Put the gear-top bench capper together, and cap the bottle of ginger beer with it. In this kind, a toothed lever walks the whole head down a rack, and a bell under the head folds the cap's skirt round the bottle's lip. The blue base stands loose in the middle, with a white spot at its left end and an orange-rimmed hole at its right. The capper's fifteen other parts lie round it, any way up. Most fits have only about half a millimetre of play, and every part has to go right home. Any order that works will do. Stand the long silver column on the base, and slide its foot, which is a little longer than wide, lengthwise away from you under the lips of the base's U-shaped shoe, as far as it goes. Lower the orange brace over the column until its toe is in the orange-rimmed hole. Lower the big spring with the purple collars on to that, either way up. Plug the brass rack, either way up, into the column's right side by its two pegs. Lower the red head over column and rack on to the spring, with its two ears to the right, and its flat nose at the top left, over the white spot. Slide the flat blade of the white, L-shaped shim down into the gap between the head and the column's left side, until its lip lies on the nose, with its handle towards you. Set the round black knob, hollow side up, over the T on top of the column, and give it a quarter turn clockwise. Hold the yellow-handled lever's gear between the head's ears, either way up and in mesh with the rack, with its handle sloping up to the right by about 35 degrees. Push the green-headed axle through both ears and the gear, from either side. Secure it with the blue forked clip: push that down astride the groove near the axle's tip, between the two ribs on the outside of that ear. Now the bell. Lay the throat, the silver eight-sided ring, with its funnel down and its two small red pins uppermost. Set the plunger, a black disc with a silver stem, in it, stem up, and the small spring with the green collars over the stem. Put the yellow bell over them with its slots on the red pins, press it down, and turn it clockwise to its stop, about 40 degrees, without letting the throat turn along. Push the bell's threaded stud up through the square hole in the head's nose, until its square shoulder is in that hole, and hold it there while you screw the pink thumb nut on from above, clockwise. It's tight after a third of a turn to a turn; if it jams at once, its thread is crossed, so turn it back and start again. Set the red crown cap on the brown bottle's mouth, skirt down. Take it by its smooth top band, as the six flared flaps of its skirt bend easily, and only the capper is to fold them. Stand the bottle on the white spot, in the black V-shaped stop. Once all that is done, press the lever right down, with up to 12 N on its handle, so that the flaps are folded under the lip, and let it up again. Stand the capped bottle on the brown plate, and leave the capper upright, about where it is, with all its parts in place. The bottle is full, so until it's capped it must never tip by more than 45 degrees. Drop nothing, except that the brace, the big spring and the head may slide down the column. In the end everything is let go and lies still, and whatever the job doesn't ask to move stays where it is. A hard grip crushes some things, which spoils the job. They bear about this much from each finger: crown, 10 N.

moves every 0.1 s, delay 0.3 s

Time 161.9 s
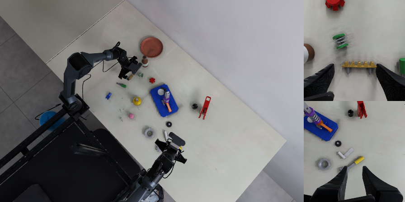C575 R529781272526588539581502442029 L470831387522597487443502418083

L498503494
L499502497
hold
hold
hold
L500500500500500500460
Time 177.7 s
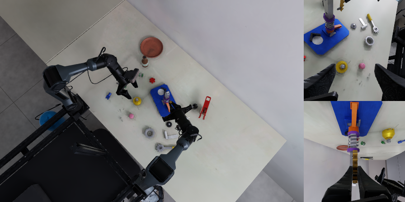C575 R527794329466552578409501460009 L476787342545576453463468413077

R499501509
R500500506
R501499504
R502499503
R502499502
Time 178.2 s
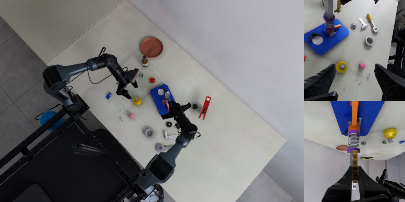C575 R526794332466552578409501460009 L476787342545576453463468413077

R502498502
R501499502
R501499501
hold
hold
hold
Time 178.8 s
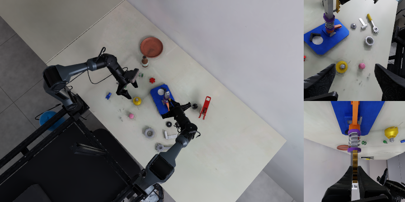C575 R526794332466552579408500461009 L476787342545576453463468413077

R500499501
R500498502
R500498501
hold
R498500502
R497500505
R498500504
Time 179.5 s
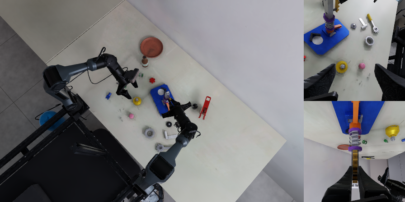C575 R526794333467551579408500461009 L476787342545576453463468413077

R497501505
R497500506
R498500505
R499500503
hold
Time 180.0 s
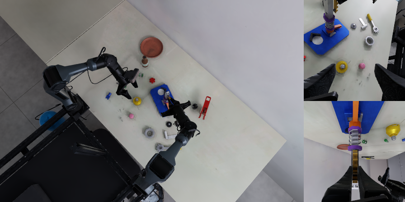C575 R525794335466551579408500461009 L476787342545576453463468413077

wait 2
R499500502
R498500504
R497500506
R497500506
R498500504
R499500502
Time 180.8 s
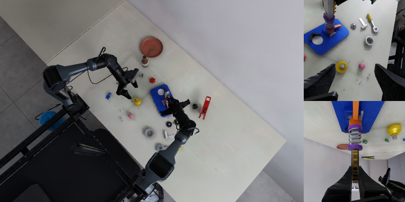C575 R524794336466552579408500461009 L476787342545576453463468413077

hold
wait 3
R500500500500500500514
R500500500500500500511
R500500500500500500507
hold
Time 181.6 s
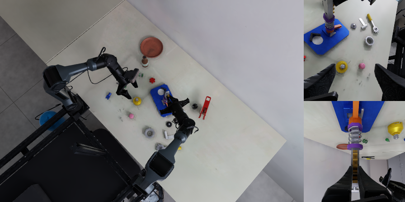C575 R524794338467552579408500461011 L476787342545576453463468413077

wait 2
R503497493
R505494488
R505492485
R502493486
R500495486
R499496486
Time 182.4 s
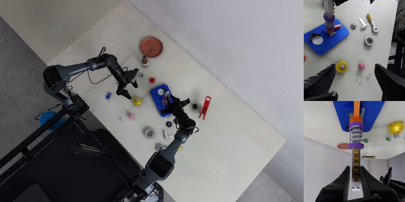C575 R525792337467551580408500462020 L476787342545576453463468413077

R499496486
R500496486
R499496486
R499496486
R498498488
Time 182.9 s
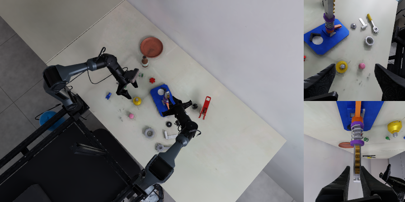C575 R527790334468551580407500462020 L476787342545576453463468413077

R497499490
R497501492
R496501493
R496501493
R496501493
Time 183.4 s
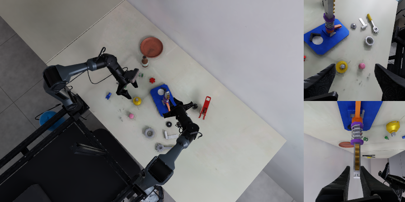C575 R528788332468551580407500462020 L476787342545576453463468413077

R497501495
R499500497
hold
hold
hold
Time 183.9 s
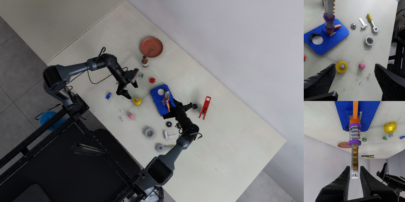C575 R527789331466551579408500461020 L476787342545576453463468413077

hold
R504502499502498493500
R509504499504496486500
R512506498506494480505
R515507498506493477505
R517507497506493476505
R517507497505493475500
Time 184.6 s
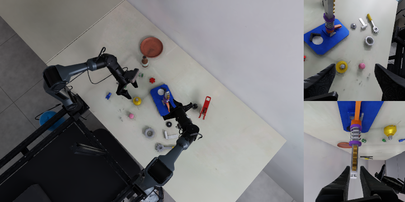C575 R528789330467552579410507458021 L476787342545576453463468413077

R517507496505493475505
R516507496505493475500
R516506496504493475500
R517506496504493475500
R517506496504492475505
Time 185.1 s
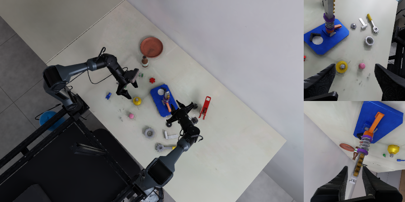C575 R533791328474554580422537450029 L476787342545576453463468413077

R517506495503492475505
R517506495502492475506
R517506495502492475500
R518506495502492475500
R518507495501492475500
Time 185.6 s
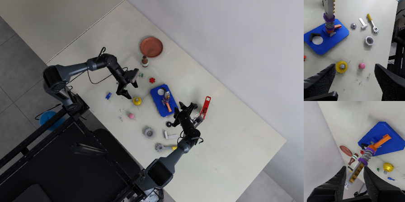C575 R538794326482557580444561444035 L476787342545576453463468413077

R518506495501491475505
R518506494500491475505
R518506494500491475505
R518507494499491475500
R518507494499491475505
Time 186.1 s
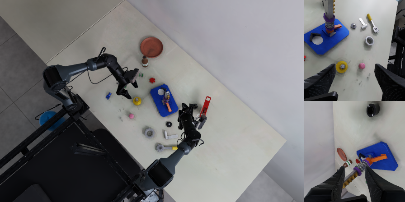C575 R543796324490559580473576440041 L476787342545576453463468413077

R518507494499490475500
R518507494498490475500
R518507494498490475500
R519508494497490476505
R519509494496490476505
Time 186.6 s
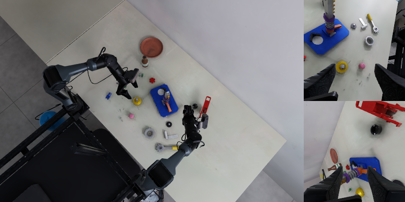C575 R549798321497562579506579439048 L476787342545576453463468413077

R520510494496490476500
R520512495495490476500
R520513495494490477500
R520513495494490477500
R520513495494490477500
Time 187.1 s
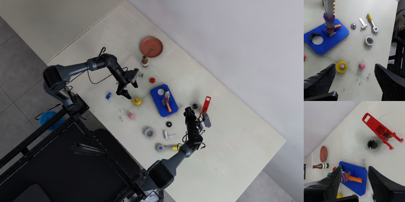C575 R554800319505563577539570440053 L476787342545576453463468413077

R521513495494489477500
R522513496493489477500
R522513497493490478500
R524512499493490478500
R525511501493490478500
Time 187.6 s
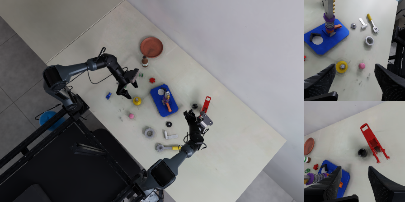C575 R560804317512566574567550445053 L476787342545576453463468413077

R527510503493490478500
R528511504493490478500
R522507504495493484500
R520506506497495488500
R518505508498497491500
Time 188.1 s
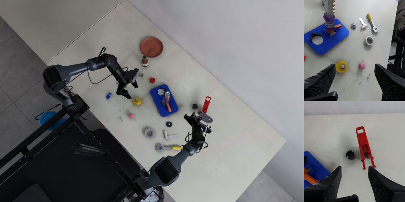C575 R567809316518569570586524454053 L476787342545576453463468413077

R518506508498497491500
R516506508498498493500
R515505508498499493500
R514504508498499494500
R513504507498499494500
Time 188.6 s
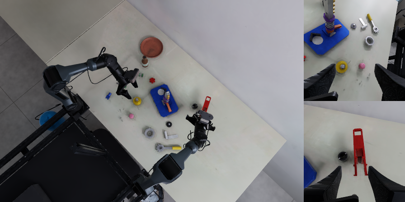C575 R571813317521570568592510461053 L476787342545576453463468413077

R512504507498498493500
R510503506498498494500
R508502505499499495500
R506500505500500497500
R505500504500500497500
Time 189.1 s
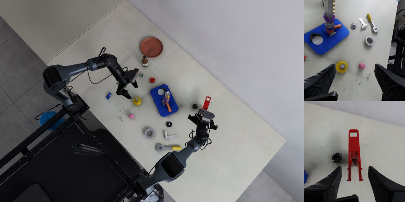C575 R575815319523570567593505462053 L476787342545576453463468413077

R505500504
R505500504
R504499504
R503499503
R502499501
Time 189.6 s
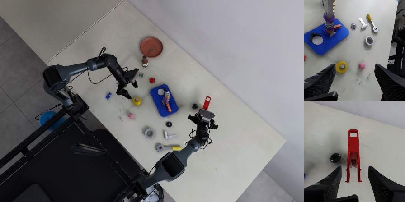C575 R576815319524570567593503464053 L476787342545576453463468413077

hold
hold
hold
R500506507500499500490
R501510513500499500490
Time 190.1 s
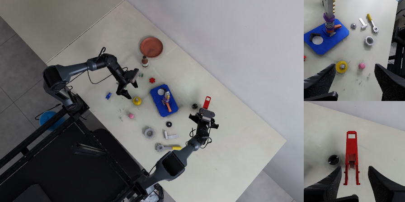C575 R577815320526570567593501463053 L476787342545576453463468413077

R501513516499498500495
R500511514
R500508510
R501507507
R502506506
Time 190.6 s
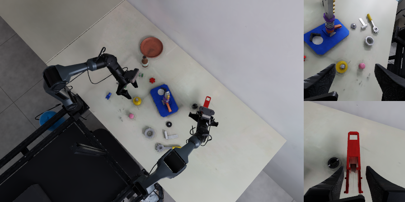C575 R577818324525570567593501464044 L476787342545576453463468413077

R502505505
R502505505
R502505506
R502505506
R501503504
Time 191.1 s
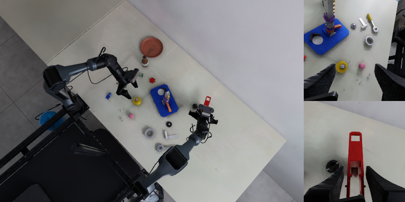C575 R578822327524571567594501465044 L476787342545576453463468413077

hold
hold
hold
hold
hold
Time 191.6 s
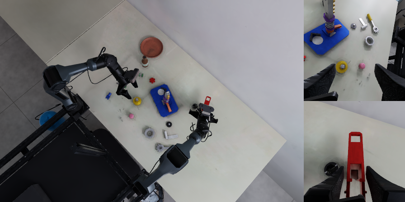C575 R578823328524571567594501465044 L476787342545576453463468413077

R500499500501500500460
R500499500501500500460
R500500499500500500471
R499500499500500500471
R499500499500500500471
R499495499
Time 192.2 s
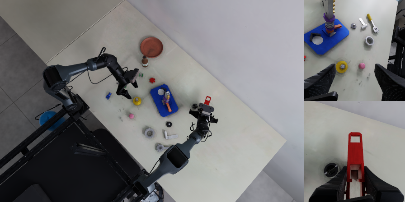C575 R578823329524570567593501464031 L476787342545576453463468413077

R498490499
R499478498
R501466497
R500469499
R500478502
R501486502
R501490502
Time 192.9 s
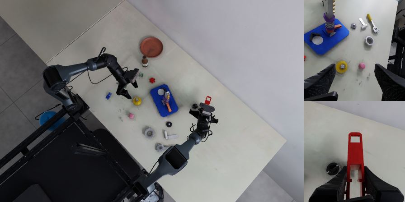C575 R578819328524571566593502464031 L476787342545576453463468413077

R501490502
R501490502
R501491502
R501493501
R501497500
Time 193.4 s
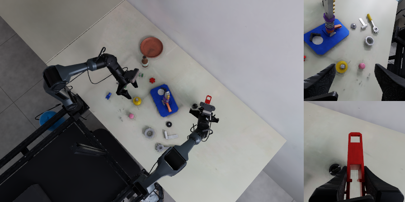C575 R578816328524571566594502465031 L476787342545576453463468413077

hold
hold
hold
R485485503500494500490
R469469507500488500490
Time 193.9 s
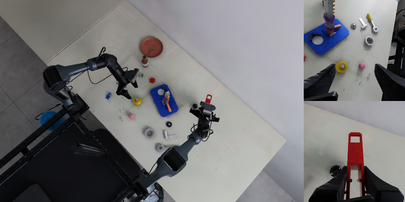C575 R578814328524570567594501465031 L476787342545576453463468413077

R457458511500483500490
R451456513499481500490
R449457513499481501490
R450457512499482500490
R451457512499482500490
R452457512499482500490
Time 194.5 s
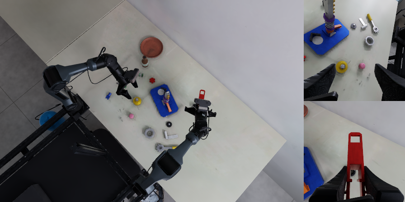C575 R566800331511570571599501483031 L476787342545576453463468413077

R451458512499482501490
R450459512499482501490
R448460512500481501490
R447461512500481500490
R453471511500483500490
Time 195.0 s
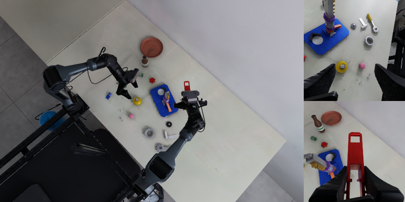C575 R546781337492570571600501510031 L476787342545576453463468413077

R461481509499486501490
R469490507499489501490
R477495506499491501490
R482500506499493501490
R488503506499496501490
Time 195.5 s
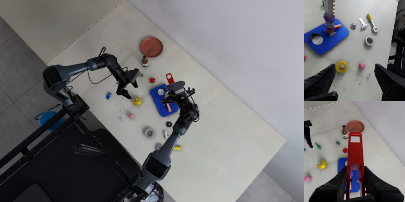C575 R526766341475570567594500535031 L476787342545576453463468413077

R494509505
R497513505
R499516504
R499518504
R500518505
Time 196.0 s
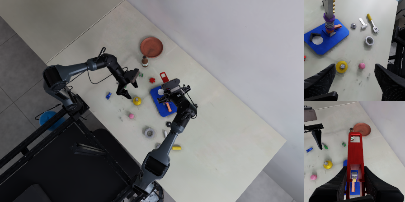C575 R521764342471570565591500541031 L476787342545576453463468413077

R499516505
R499512506
R498509506
R498507505
R498507505
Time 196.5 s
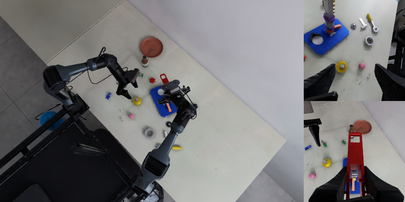C575 R522768342471571564591500541031 L476787342545576453463468413077

R498507505
R498507505
R498506504
R499505503
R499502502
R500501501
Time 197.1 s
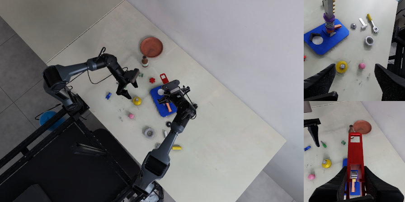C575 R521769342471571564591501541031 L476787342545576453463468413077

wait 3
R502500499
R503501498
R502505499
R501509499
R501512500
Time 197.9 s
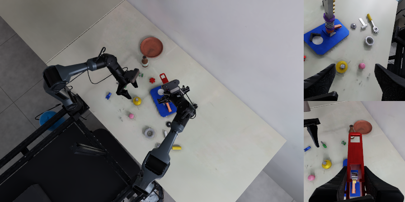C575 R521770343470570564591501541031 L476787342545576453463468413077

R501513500
R501509500
R500508500
R500507500
R499507500
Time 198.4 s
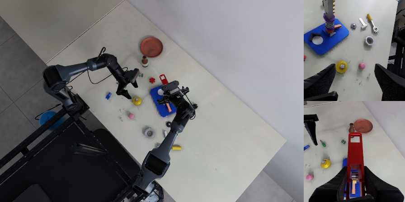C575 R521774343470570564591501541031 L476787342545576453463468413077

R499508500
R500509500
R500509500
R500506500
R500503499
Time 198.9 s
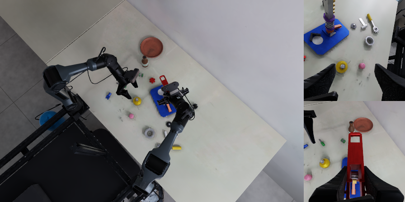C575 R521777343470570565591501541031 L476787342545576453463468413077

hold
hold
hold
hold
R500505499
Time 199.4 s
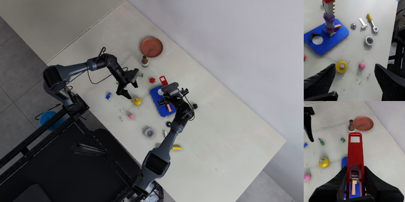C575 R521779343470570564591501541031 L476787342545576453463468413077

R502511499
R502516499
R502518499
R503519500
R503519500
R502517500
R501516499
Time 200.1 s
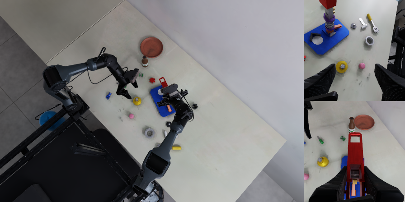C575 R521784343470570565591501541031 L476787342545576453463468413078

R500514499
R500514500
R500514500
R500515500
R500510500500499500514
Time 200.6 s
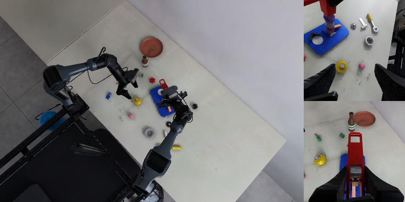C575 R521790343470570565591501541031 L476787342545576453463468413078

R500505500500499500508
R500502500500500500505
R500502499
R500503499
R499503498
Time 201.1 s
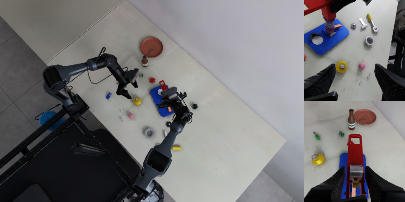C575 R521794343470570565591501541039 L476787342545576453463468413078

R499503498
R502496492
R505488485
R508481480
R509478477
R506485483
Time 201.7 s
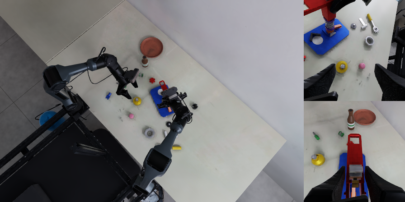C575 R522794343470570565591501541039 L476787342545576453463468413078

R503494489
R500499494
R500500495
R500500496
R500500496
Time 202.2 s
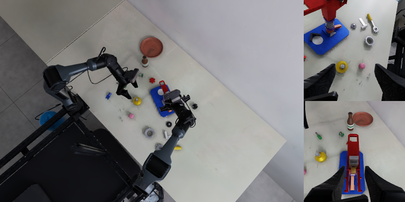C575 R524787338471569566591500541039 L476787342545576453463468413078

R500499497
R501499498
hold
hold
hold
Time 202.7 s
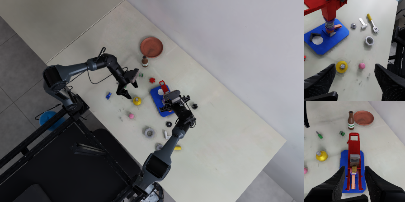C575 R524788337470570565591500541039 L476787342545576453463468413078

hold
R500489488495501499500
R499479477489503497500
R499487467484504495500
R500500463483505494500
R499508473487504496500
R498518473487503496500
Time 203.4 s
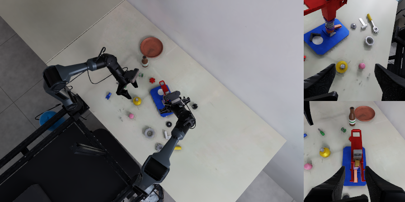C575 R524785332472575560592503539039 L476787342545576453463468413078

R497524471486504496500
R497524473487503496500
R498526473487503496500
R498528473487504496500
R498528474487504496500
